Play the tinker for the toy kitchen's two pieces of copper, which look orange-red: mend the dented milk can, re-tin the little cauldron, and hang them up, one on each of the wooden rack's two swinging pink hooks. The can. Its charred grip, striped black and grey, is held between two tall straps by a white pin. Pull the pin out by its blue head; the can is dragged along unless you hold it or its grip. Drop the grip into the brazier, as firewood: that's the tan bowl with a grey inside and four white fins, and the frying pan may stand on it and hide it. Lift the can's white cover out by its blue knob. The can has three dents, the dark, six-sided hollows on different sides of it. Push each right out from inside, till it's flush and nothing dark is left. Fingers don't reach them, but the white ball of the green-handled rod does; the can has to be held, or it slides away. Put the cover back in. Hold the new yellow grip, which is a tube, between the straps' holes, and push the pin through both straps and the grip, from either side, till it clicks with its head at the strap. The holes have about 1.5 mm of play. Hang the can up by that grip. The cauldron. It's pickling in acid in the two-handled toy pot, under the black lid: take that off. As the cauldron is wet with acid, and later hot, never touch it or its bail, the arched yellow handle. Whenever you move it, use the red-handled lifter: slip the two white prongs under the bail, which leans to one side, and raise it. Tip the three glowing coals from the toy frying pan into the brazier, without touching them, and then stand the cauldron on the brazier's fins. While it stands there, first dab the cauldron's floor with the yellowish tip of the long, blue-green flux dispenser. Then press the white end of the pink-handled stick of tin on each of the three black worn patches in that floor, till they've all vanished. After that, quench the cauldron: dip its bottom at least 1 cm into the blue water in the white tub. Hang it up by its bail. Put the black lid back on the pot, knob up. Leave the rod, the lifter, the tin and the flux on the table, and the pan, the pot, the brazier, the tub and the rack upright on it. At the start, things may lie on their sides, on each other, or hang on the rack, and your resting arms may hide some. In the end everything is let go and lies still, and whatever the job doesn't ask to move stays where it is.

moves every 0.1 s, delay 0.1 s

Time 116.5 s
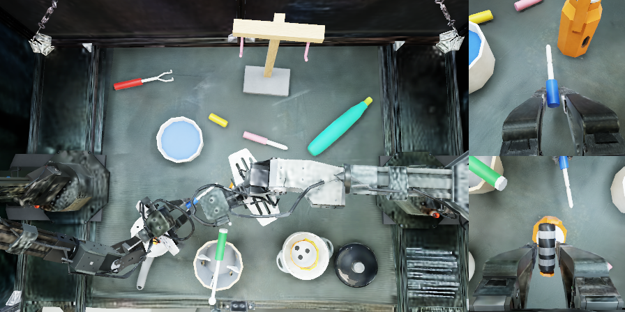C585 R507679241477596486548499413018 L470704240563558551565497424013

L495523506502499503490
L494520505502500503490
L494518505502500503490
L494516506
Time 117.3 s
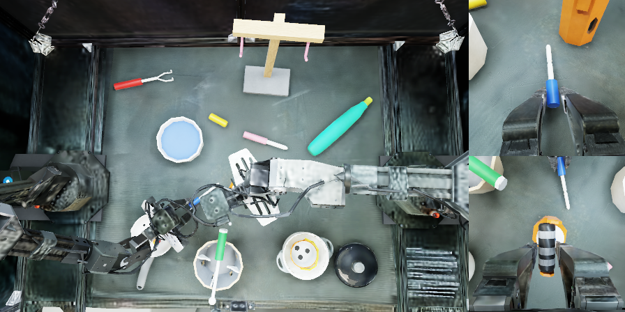C585 R507679241477596486548499413018 L470712240562559552565498424013

L493510506
L493508506
L494507506
L494507506
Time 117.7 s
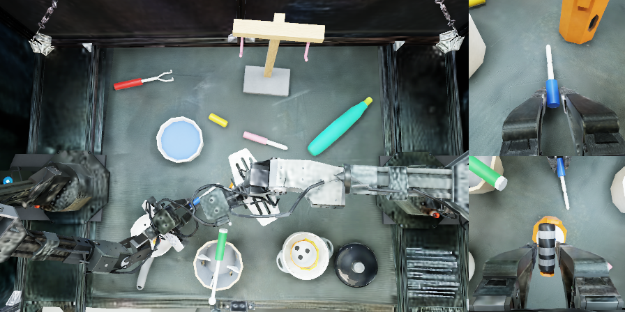C585 R507679241477596486548499413018 L470713240562559552565498424013

L495505504
L496504504
L496503503
L498502502
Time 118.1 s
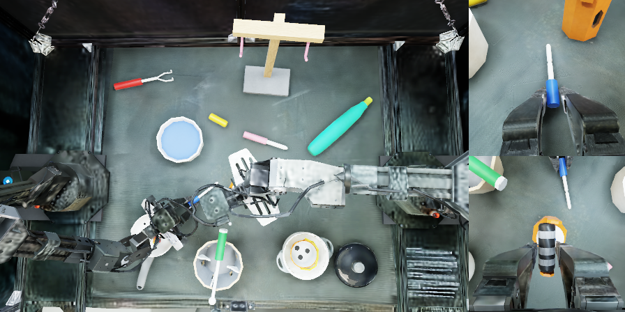C585 R507679241477596486548499413018 L469714240562559552564500424013

L499501501
L498501502
hold
hold
hold
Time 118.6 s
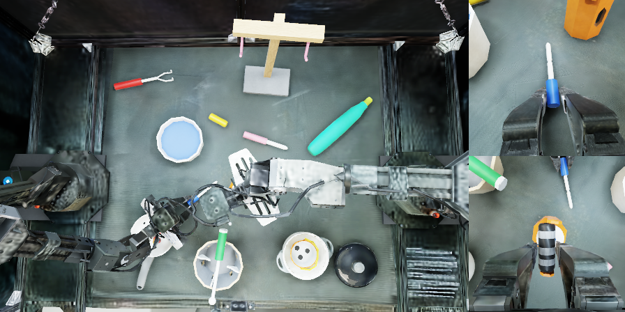C585 R507679241477596486548499413018 L469715241561559553565500424013

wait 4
R499491500 L501500500500500500521
R499482499 L500500500500499500521
R503471497 L501499499500500499515
R507464493 L503498497
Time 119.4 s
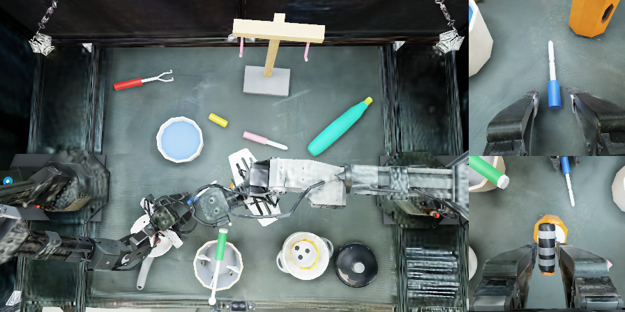C585 R508677241479597486549498413018 L468715242560560553566500425031

R517464486 L500483495
R525469479 L496469493
R519481483 L497472493
R519489486 L503470493499498498500
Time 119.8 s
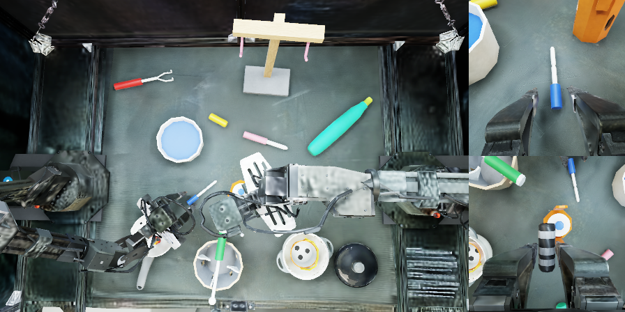C585 R514667237478597486548498412018 L467710242560559554566502425032

R520492488 L510464495500496497500
R524490487 L514456495499494496500
R517493489 L511467495499495497500
R518494490 L514468498498493497500
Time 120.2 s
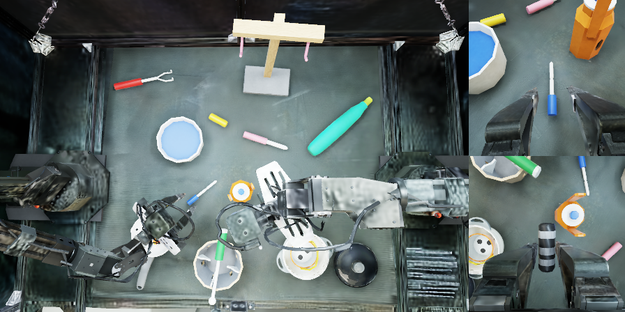C585 R521664233478597486548498412018 L469700241558558558570502428032

R521495490 L518464503499490498500
R524494487 L522459505499488498500
R518496490 L517468503498491497500
R519496490 L515467504497491499500
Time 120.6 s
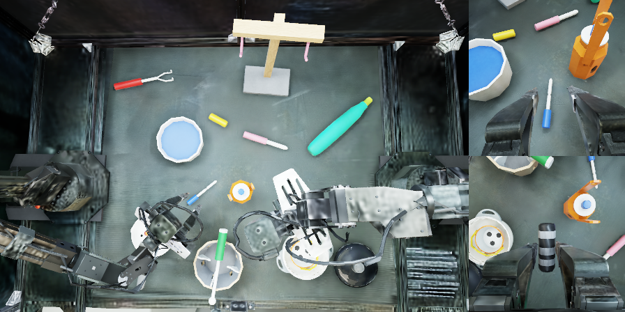C585 R528663229478596486548499412018 L473689242551558564577502437032

R523498491 L515463505497490502500
R526498488 L517457507496488503500
R518498492 L512468505496491501500
R523499492 L512470504495492505500
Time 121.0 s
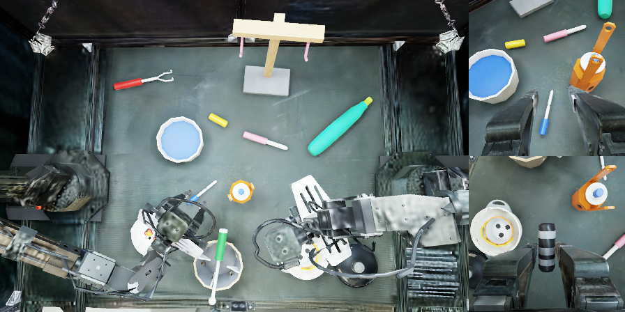C585 R535662226477596486548499412018 L477679244540561568584504447032

R532501490 L513466504493491510500
R525500491 L511472504494492507500
R527502492 L511476503492494508500
R533504493 L512478500491496512500
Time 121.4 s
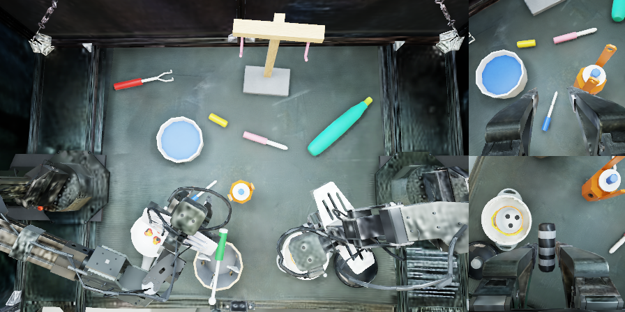C585 R544661224477596486548499412018 L479670246526569567588511454032

R526504494 L510482500492497508500
R527505494 L511485501491498509500
R532509496 L513485498489501511500
R526508496 L512487499491501508500
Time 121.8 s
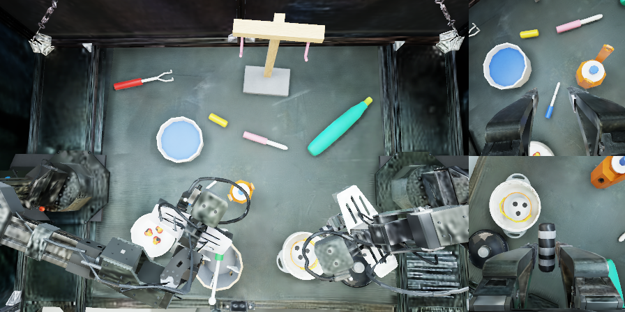C585 R555662222477596486548499412018 L481666245512579560587521455032

R524508497 L512488499490502507500
R526510498 L514491496488505509500
R519508498 L516492497485508510500
R508506499 L517493499484509510500
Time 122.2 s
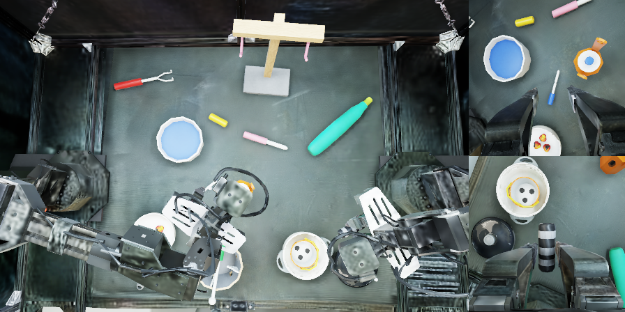C585 R564664221476596486548499412018 L484664244502587548581527447032

R502504500 L518496499484511508500
R500504500 L518497499484512506500
R499503500 L519500499484513504500
R499504500 L519502500484514502500
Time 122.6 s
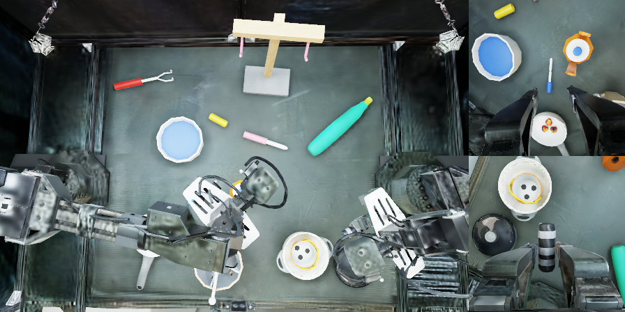C585 R565664221476596486548499413018 L489666244495595531568526431032

R500503500 L519503501485514500500
R500503499 L518503500487512498500
L516500501489509497500
L512497500493506497500
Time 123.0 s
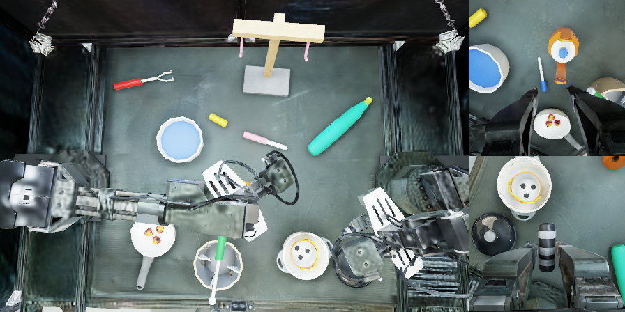C585 R565665221477596486548499412018 L493670245493599514555516418032

L511495500494505496500
L512495500494506495500
L513496500494506495500
L513495502494505495500
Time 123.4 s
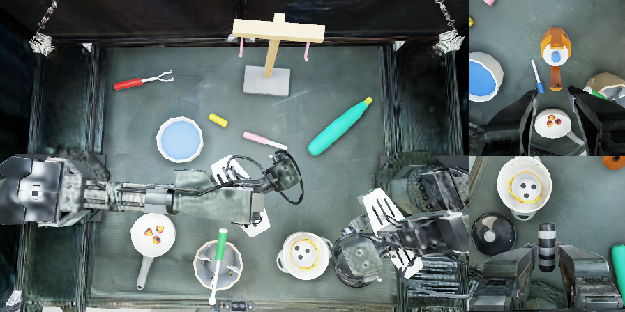C585 R565665221477596486548499413018 L496672245494600507548509413032

L512495501494506496500
L510494501495504496500
L508492500497502495500
L506491500499501495500
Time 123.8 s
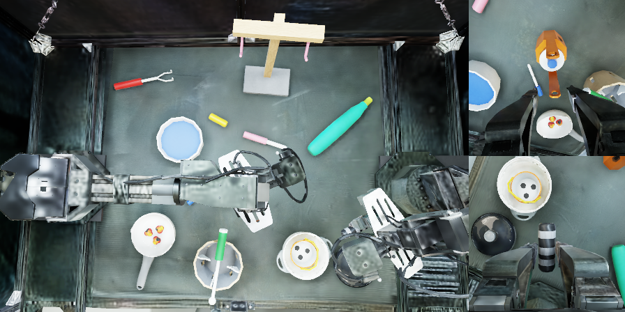C585 R565665221477596486548499412018 L498674246494600501544504410032

L506490500499501495500
L505490500499501496500
L504490500500501496500
L504490500500500496500
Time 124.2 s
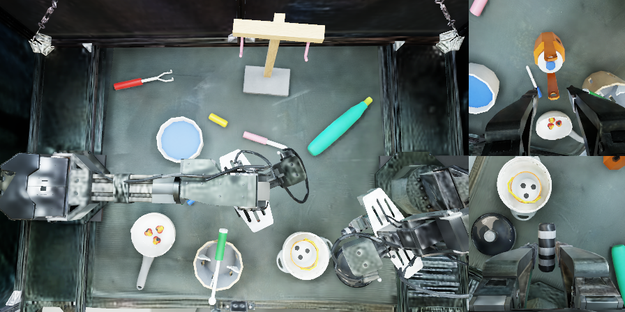C585 R565665221477596486548499412018 L499674245496600500543502410032

L503492500
L502493500
L500494500
L500495500
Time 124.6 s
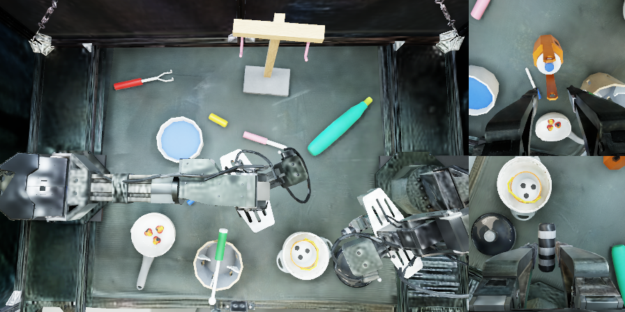C585 R565665221477596486548499412018 L499672245498600500543501410032

L500498501
hold
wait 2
L499511499500500500508
L498522499500500501508
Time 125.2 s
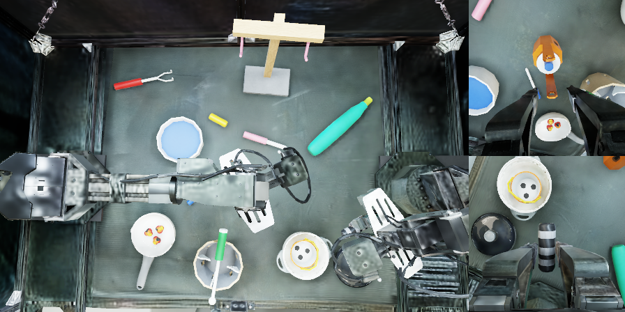C585 R565665221477596486548499412018 L500672245499600500543501410034

L497531499500500501505
L497533499
L497529499
L497521499
